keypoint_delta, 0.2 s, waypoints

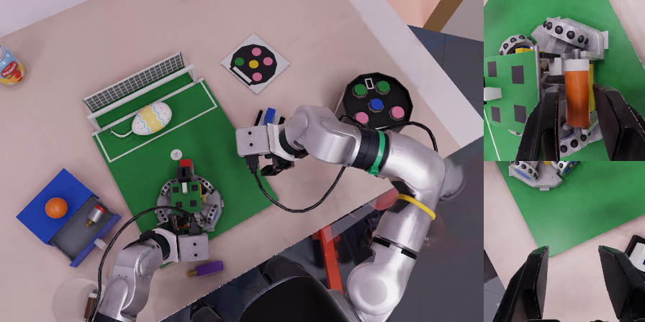R 39 769 257, -41 91 -5, -11 1 99, 41. L -110 863 155, 38 77 52, 7 53 -84, 25. Camera 915, 0 95 32, 100 0 0

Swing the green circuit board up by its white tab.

R500500500501500496500500505 L495492494501502494499494506
